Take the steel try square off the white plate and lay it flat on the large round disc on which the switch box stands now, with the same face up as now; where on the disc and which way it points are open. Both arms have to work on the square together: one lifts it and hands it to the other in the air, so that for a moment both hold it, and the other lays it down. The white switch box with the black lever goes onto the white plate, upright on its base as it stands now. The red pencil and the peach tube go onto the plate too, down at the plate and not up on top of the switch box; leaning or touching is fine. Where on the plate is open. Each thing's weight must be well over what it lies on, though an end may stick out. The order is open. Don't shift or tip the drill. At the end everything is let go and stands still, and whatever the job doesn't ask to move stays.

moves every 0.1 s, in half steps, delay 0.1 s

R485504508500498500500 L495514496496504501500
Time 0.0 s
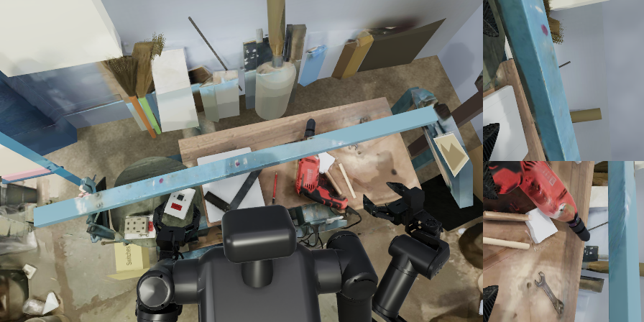C571 R613786320464559572590501544095e588764208 L446784311507525596600503492095e444733169

R472506517500496500500 L490528493489508501500
R437512532500490500490 L474560482478516504500e407486511
R412516546500484500490e524492503 L462584474469522506500e379482522
R391516546502482501485e530488502 L457598469464526509500
R386520534498482499489 L456596471464526509500
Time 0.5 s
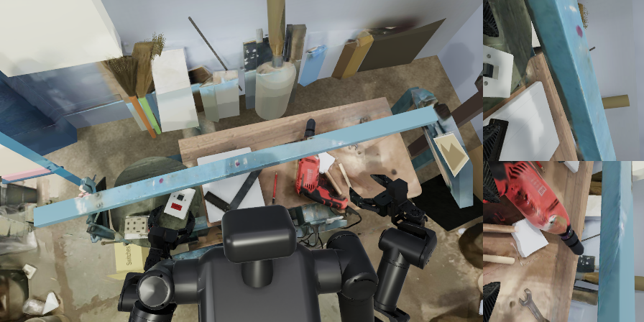C571 R599788328459559570587500550087e590764209 L442799307519542589598501478095e430731172

R378520526498482501489 L466568482475518507500
R379514524500482500493 L475538493486510504500
R377512517500482500492e523498515 L490516497494506500500
R376512512502482501494e529496516 L493504502
R375514500500480500493
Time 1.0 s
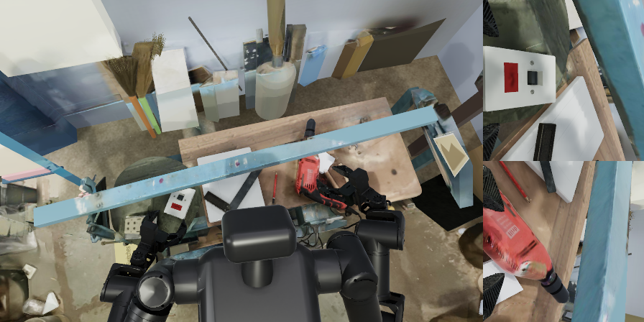C571 R570792335450559564579500562072e594765212 L436811303528557577594500466095e418731177

R375516493498482501500
R376512491500482500495
R375512487502482501500
R376514481502482501500
R378514476499482502500
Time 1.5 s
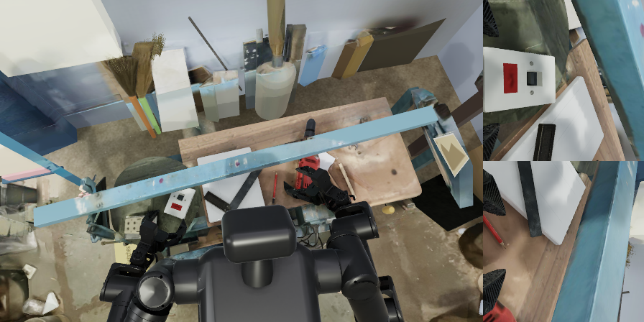C571 R539797333442559556569500572065e596766218 L436811303528557577594500466095e418731177

R380516470499482502500
R383516466502482501500
R385522459500482500500
R387524453500482500500
R391528446500482500500
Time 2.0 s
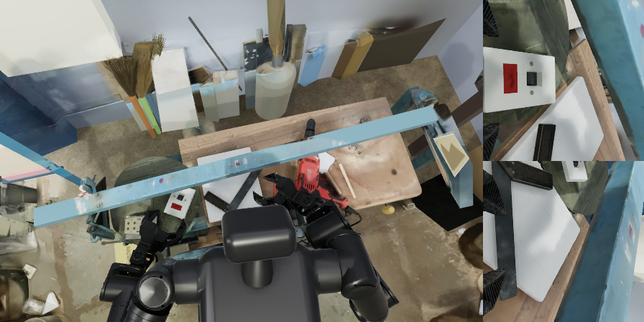C571 R510802325434559547558500582065e594770225 L436811303528557577594500466095e418731177

R395532439500480500500
R407536434499480502500
R415538432500482500500
R443532446498488499500
R459518461500490500500
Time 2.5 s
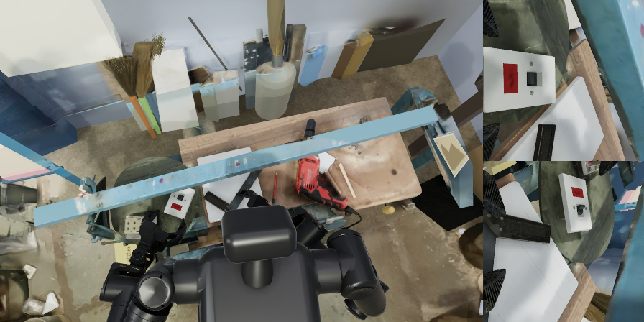C571 R487810309428559536544500590065e591772227 L436811303528557577594500466095e418731177

R483508487
R493504494
hold
hold
hold
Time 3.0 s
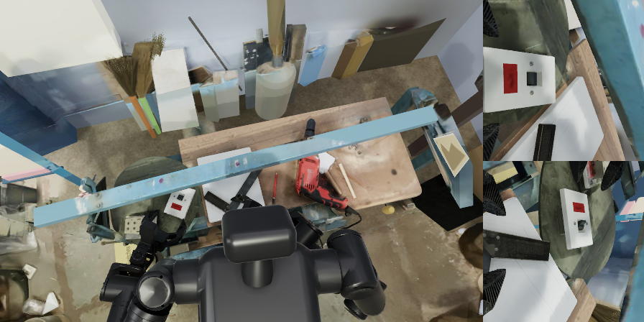C571 R483812306427559534542500591065e590773228 L436811303528557577594500466095e418732178

R496504507 L504502507
R491508510 L506506516
R479512517 L513510535
R471518523 L519514549
R476518520 L524520555
R482516513 L522524554
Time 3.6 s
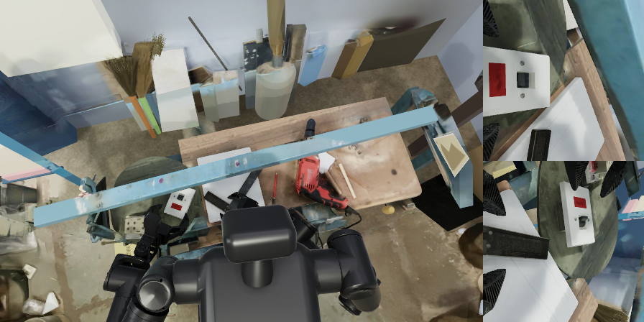C571 R479816309427559534542499591065e587775230 L438815310527558577594500467095e415738182

R488512505 L517526542
R493508502 L515524535
R496504501499502502460 L509518521
R498502501498502501460e509500513 L505510512
R499502498498500501467e510500515 L503506505499500502476
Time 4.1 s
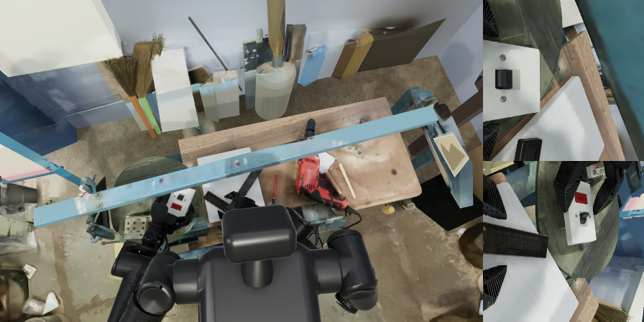C571 R477818311427559534542500591048e585776232 L441820319528557577594500466095e413748190

R501502502502498499485 L502504501499500502476
R502502501501500498485 L502500501500500500480
R502502501500500500485 L502500501500500500488
R500496500 L502498501502500501488
R500490500 L502498501502500501488
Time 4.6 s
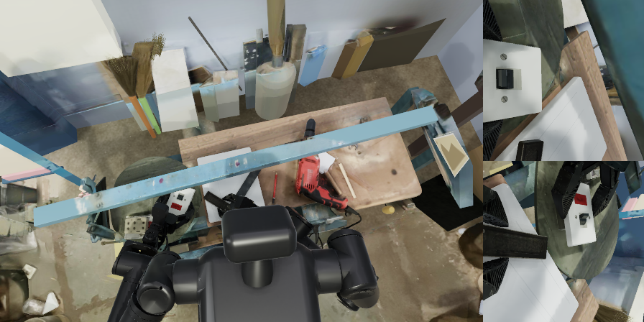C571 R477818310427559534542500591039e587776233 L441821319527558577594500467085e413748190

R504470499 L502494501
R506452502500496500490 L502490501
R526444503503486503490 L502472501
R548448506503476503490 L500454500
R578468510504470499490 L499456502
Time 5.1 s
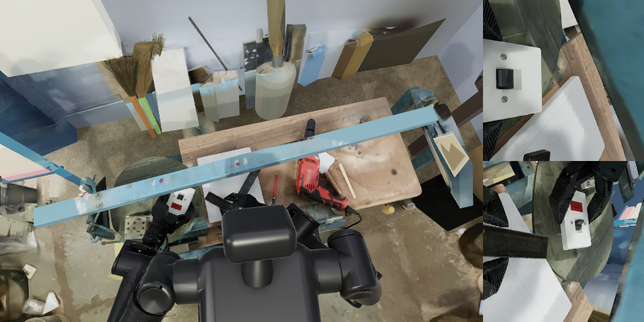C571 R481811309424559527535502594039e591774236 L441818319527558577594500467085e413748190

R590472513504464499490 L500468500
R601480512505462497490 L500484500
R604482513505464497490 L500492500
R601486510503464497490
R595486510503466497490
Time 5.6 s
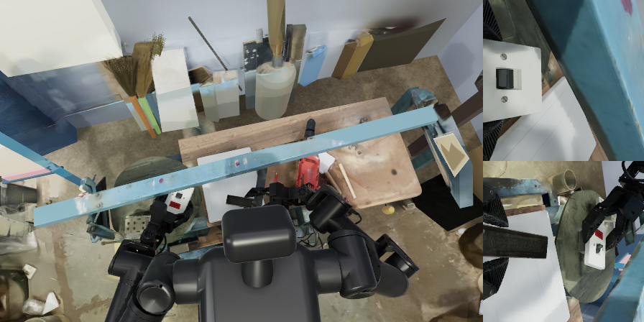C571 R503805309419558501502501600038e612763245 L441813319527558577594501467085e413746189

R570488510502476499490 L501496502
R547492509502484499490 L501496502
R520494504502492501490
R505494505
R498494501
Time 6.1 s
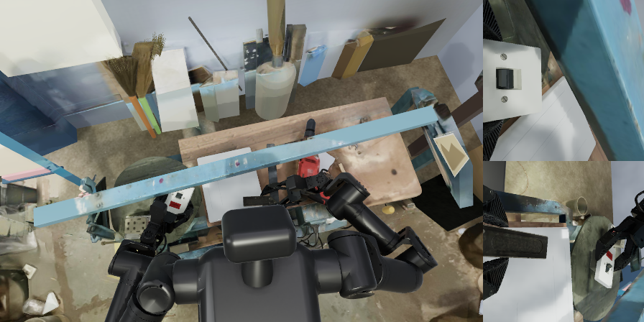C571 R517803310421559488485500599038e621756250 L441813319527558577594501467085e413746189

R496494499
R496494499
R496494499
R498496499
hold
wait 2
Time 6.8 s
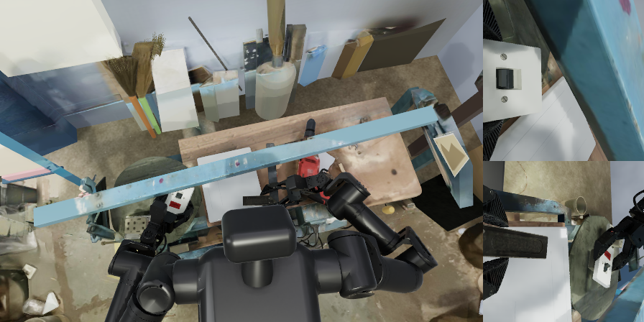C571 R516803310420559488485500599038e621756250 L441813319527558577594501467085e413746189

L515498506
L530496513500498500490
L568492530501494498490
L594490543501492498490
L616488552503492497490
L617492556502492499490
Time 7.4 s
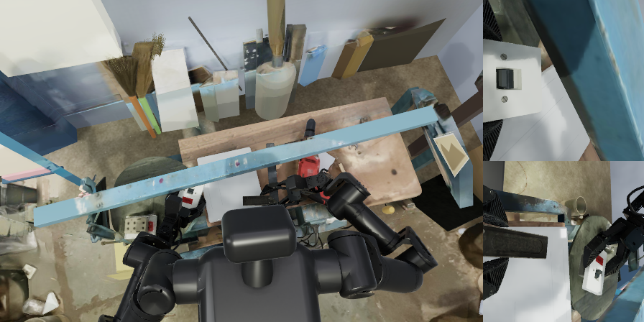C571 R516802310420559488485500599038e621756250 L454813325521559578596501473085e416755195

L612500551501494496490
L601504548503494497490
L563518528
L538524513
L510520507
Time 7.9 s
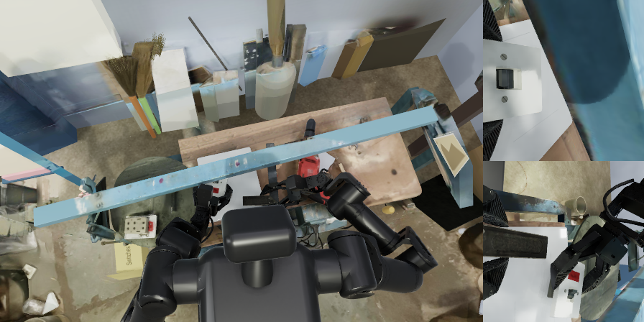C571 R516802310420559488485500599038e621756250 L475815334517558580598500479085e428771207

L506514502
L502504501
hold
hold
hold
L502500501500500500514
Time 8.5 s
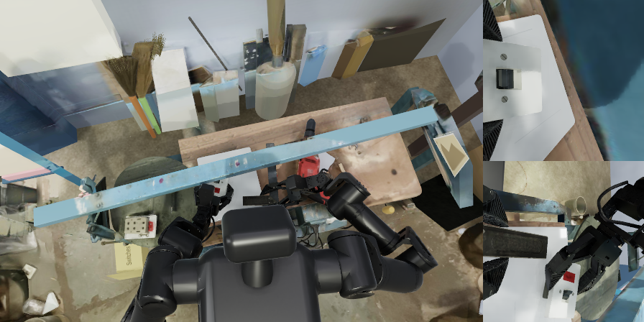C571 R516802310420559488485500599038e621756250 L476817335517558580598500479085e429771208

L502500501500500500511
L500500500500500500509
L500500500500500500505
L499496498
L498492493
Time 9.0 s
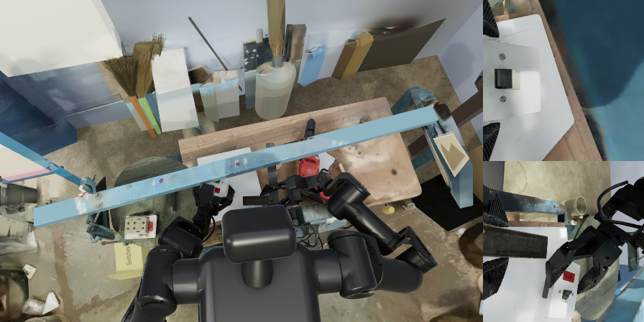C571 R516802310420559488485500599038e621756250 L476816335517557580598500479095e429771208

L499480483
L496472472498502499500
L506464464498518499500
L516460459498532501500
L528462454499546504493
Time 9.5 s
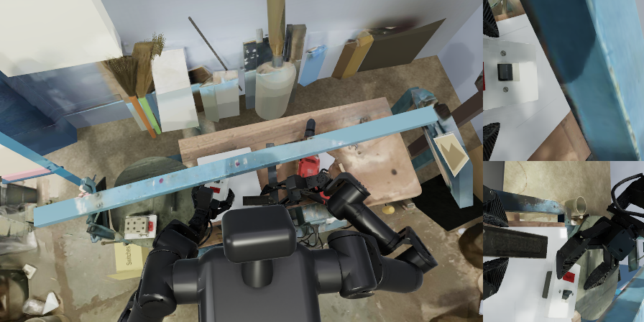C571 R516802310420559488485500599038e621756250 L478809330525558578595499470095e424768206

L539466451499556502493
L542474448499558504485
L544478448499558504488
L549478454499560504483
L548480457501560504487
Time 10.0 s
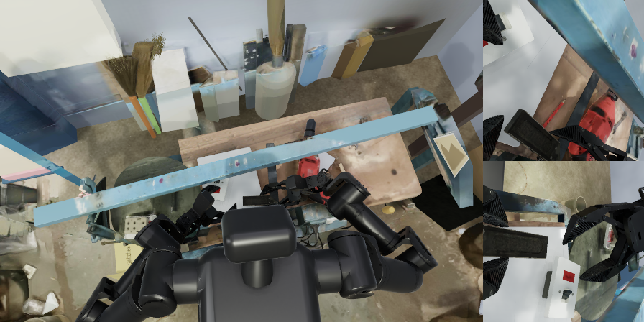C571 R516802310420559488485500599038e621756250 L490802315560559554568499426080e402757215

L544482469501560504484e443470596
L540490476501558504489e462480604
L532488499503556503489
L527488508501556502493
L513490520503538505495
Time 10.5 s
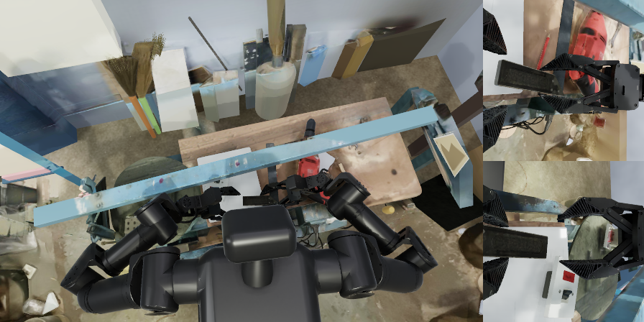C571 R516802310420559488485500599038e621756250 L502798307578561514519499402061e392752237

L508490523503522503500
L505494510502510501500
L500500506
hold
hold
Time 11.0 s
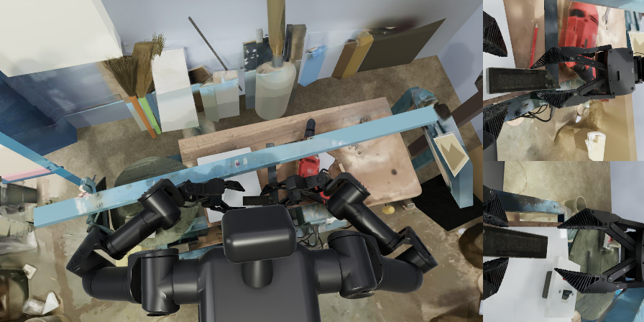C571 R516802310420559488485500599038e621756250 L504796309579562503504501400058e394754248

hold
L508506500
L516510501
L531514501
L543520502
L539522501
L529522500
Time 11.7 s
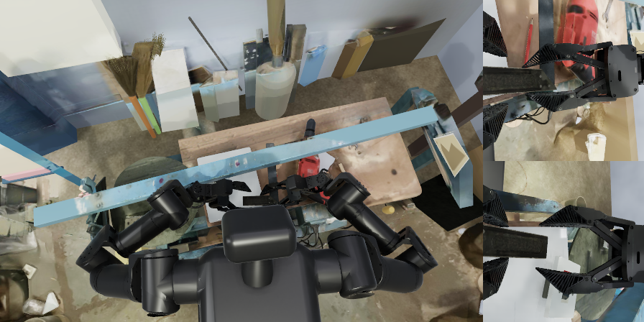C571 R516802310420559488485500599038e621756250 L511800309579562504504501400058e398758250

L514518502
L506512500
L501508502500498500465
L500504500500498500465
L501502498498500499473
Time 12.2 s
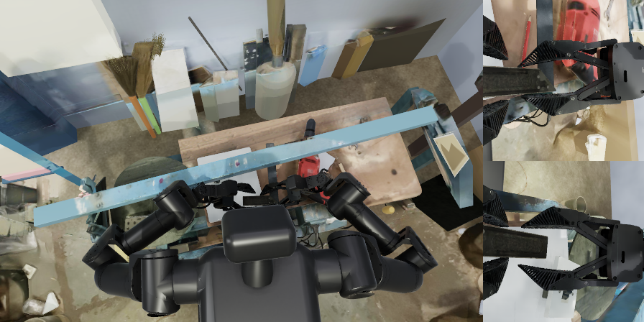C571 R516802310420559488485500599038e621756250 L513803310579562504504501400043e400760251

L501502498498500499488
L500502500500500500488
L500502500500500500488
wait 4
R498498499500500500517
R498496499500500500517
R500498500500500500513
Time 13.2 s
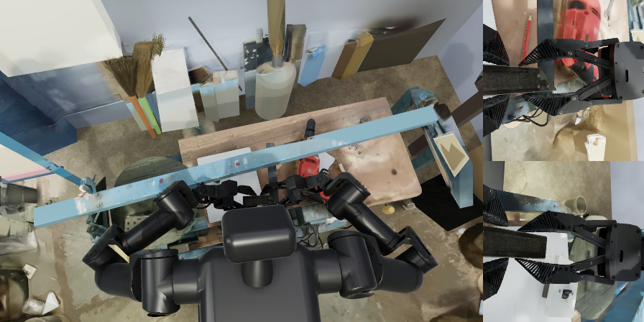C571 R516802310420559488485499599044e621756250 L513804310579562504505500400036e400761251

R503504503499502498506 L502494501
R505500504 L502494501
R507494506 L502494501
R513480512 L500496500
R518470518
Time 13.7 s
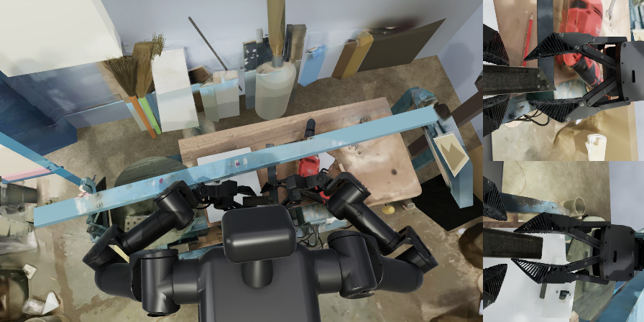C571 R516800309420559487485500599054e621755250 L513804310578562504505500400036e400760250

R521468537502510499500 L485486500500490500490
R521472550502520499500 L471474500500482500490
R526478553500540500500 L437456496500466500490
R529482550500554500500 L408444494500452500490
R538488540498560499500 L384454490499446502490
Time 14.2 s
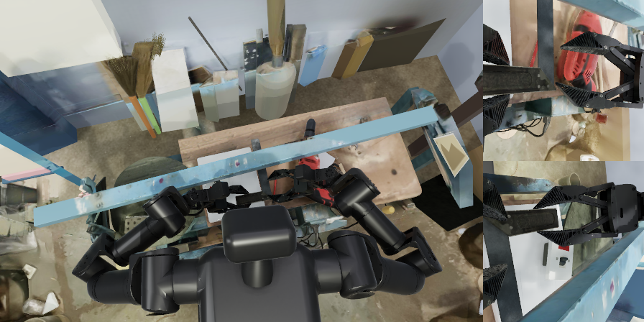C571 R522793321419559505506499600054e621755247 L504796311577561519524501403036e396756240

R543488539498562501500 L374468489498446501490
R553488540498564501500 L365496486496446501490
R559488542498564501500 L363512486498444501490
R577490545499564502495 L359538483495444503490
R591490547499564502495 L364552482494444500490
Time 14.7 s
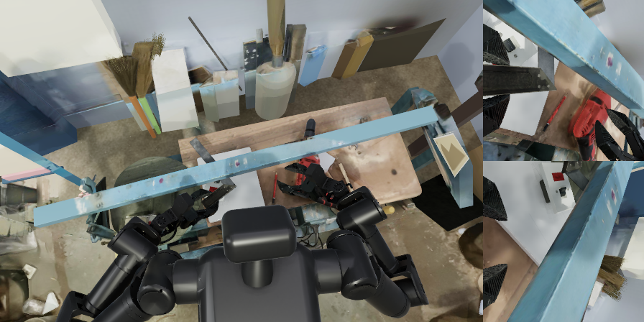C571 R535789333435559548559499581053e611762230 L473791310559560554567502425036e397742203

R611502542498560501493 L378572484494448500490
R618504540499552502495 L388584485496450501490e562478437
R627520530500540500494 L408594486496454499490e553498461
R627530520498532499495 L421604486496458499490
R631548506496522499494 L449582490497470497490
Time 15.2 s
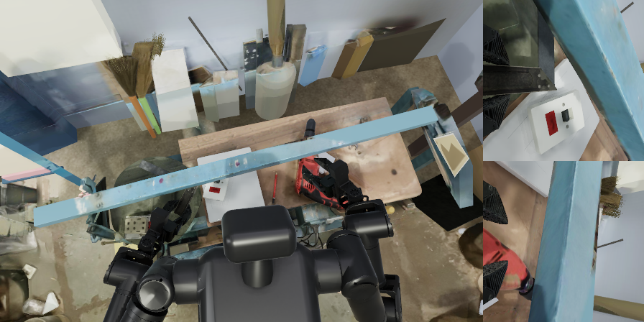C571 R563789343461558572588500548045e597767220 L443809308529561573593501462036e414737182

R627552501498514499500 L470554496499480498490
R626574488496508499495 L487522502500490500490
R622582481496502499500e531466473 L498508501
R612592472494498498500e537466481
R601594468495494496500
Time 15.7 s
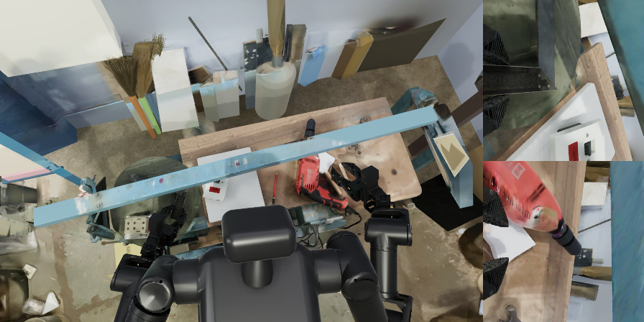C571 R592803343465556575590500543038e598762213 L438819307520562576597500474036e419740181

R568576472495494496500
R548554478494498498500
R522526490
R509512496
R504504499
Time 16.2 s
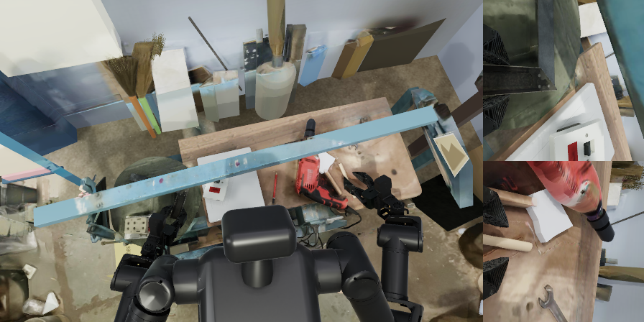C571 R604816339462558572589500546038e602759212 L438819307520562576597500474036e419740181

R504504499
R504504499
R504504499
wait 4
R496504505 L500506500
R495506509 L500512500
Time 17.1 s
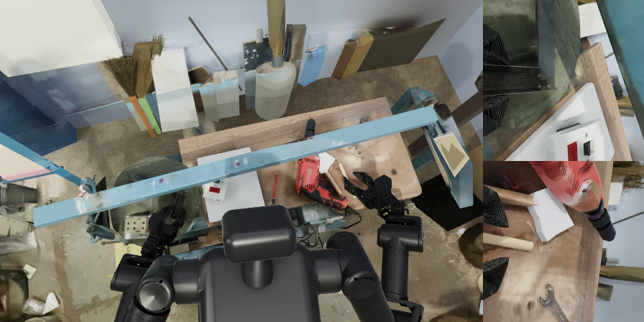C571 R605816339463559572589500546038e603759213 L438819308520562576597500474036e419741181

R491514518 L498522499
R487520523 L498528499
R488520521 L499522498
R491518516 L501512498
R495512509 L498504499500500500519
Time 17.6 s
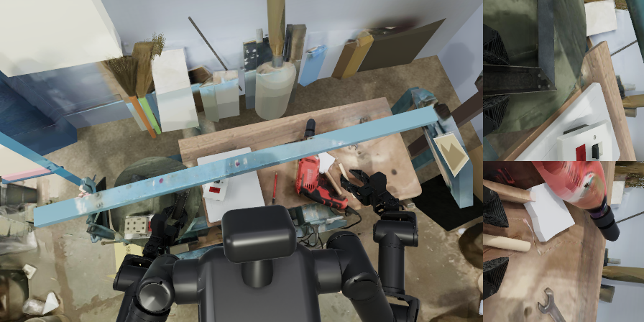C571 R603821343463559572589500546038e603762216 L438823308520562576597500474036e420742182

R496508505 L498502499500500500519
R499504502500500500462 L499504498500500500515
R500502500500500500462 L499506496498500499507
R500502500502500501473 L496502493
R500502500500500500489 L496496491
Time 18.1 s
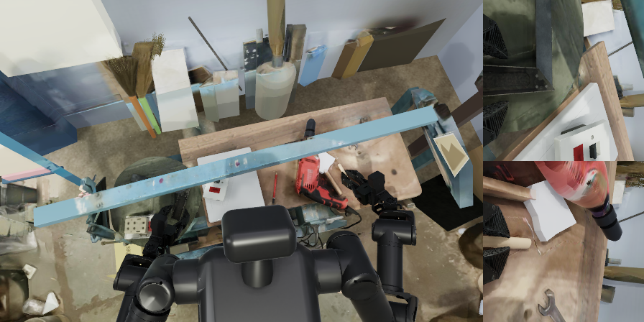C571 R602822344463559572589500546012e602762217 L438822308520561576597500474053e420742181

R498502499500500500489 L495474482
R498500499500500500489 L496458472
R498496499 L491442460
R500490500 L488432453
R500472500 L488446461
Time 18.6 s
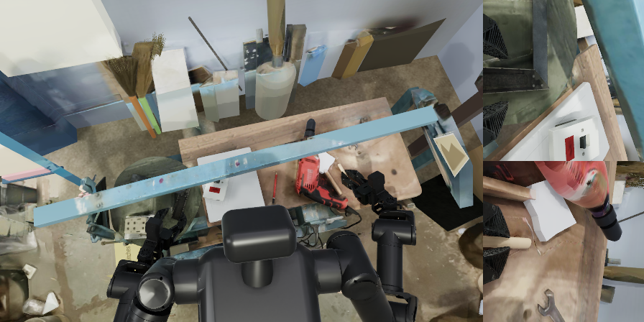C571 R602822344463559572589500546012e603762217 L437812303521561576597500474053e421734177

R501458498 L490466470
R501460498 L495486482
R502470499 L498496491
R502486499
R500494500
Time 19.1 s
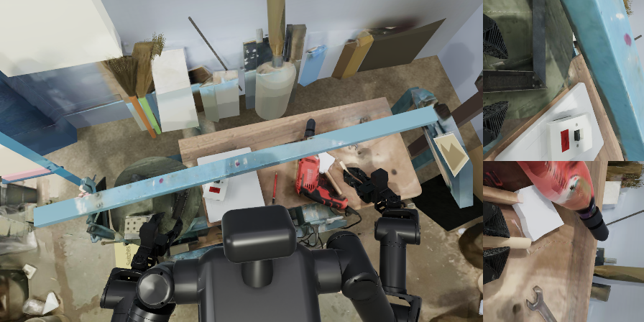C571 R602814344463559572589500546012e603761216 L435805298520562576597500474053e424725172

hold
hold
hold
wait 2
R489486501
R479472502
